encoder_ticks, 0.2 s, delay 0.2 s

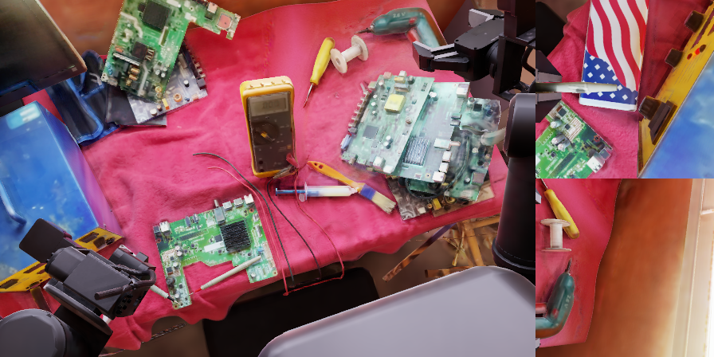R joints -2 -11 -16 -135 20 73 52, 467 -329 178, 81 22 -55, 27 -96 0, 107. L joints -64 85 -104 -151 146 -26 72, 215 246 74, 1 0 -100, 69 -72 1, 10. Camera 149 50 776, 25 -7 -97, -28 -96 0
2029,1920,1862,512,2280,2877,2642,107,1325,3011,870,331,3704,1750,2868,10

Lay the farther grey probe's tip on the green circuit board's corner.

2029,1920,1862,512,2280,2877,2642,107,1391,3035,819,252,3680,1500,2816,0
